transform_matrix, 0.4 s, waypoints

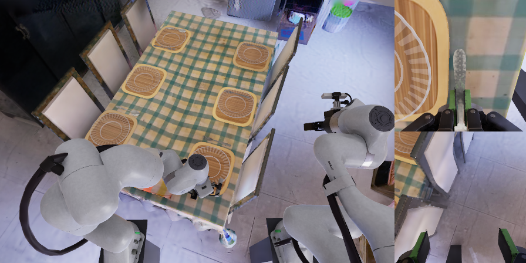R 349 -440 400, 48 0 -88, 3 -100 2, 88. L 201 47 68, -1 2 -100, -97 26 1, 12. Camera -150 35 1225, 51 0 -86, -1 -100 -1
right matrix: 0.879 0.029 0.475 0.349 0.035 -0.999 -0.003 -0.440 0.475 0.019 -0.880 0.400; gripper: 0.088
left matrix: -0.262 -0.965 -0.006 0.201 -0.965 0.262 0.017 0.047 -0.015 0.010 -1.000 0.068; gripper: 0.012

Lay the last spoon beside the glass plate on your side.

left matrix: -0.351 -0.936 0.001 0.188 -0.936 0.351 0.000 0.023 -0.001 -0.001 -1.000 0.041; gripper: 0.000
